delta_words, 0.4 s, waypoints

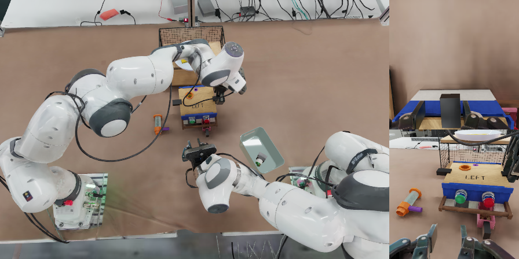R -8 957 358, -19 50 85, 97 0 22, 36. L 101 959 593, -7 99 8, 7 8 -99, 52. Camera 1055, -1 91 40, 100 1 0

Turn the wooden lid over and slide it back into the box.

R tipaway 0 close 1 L left 14 down 16 near 10 tipnear 2 tipleft 2 close 1
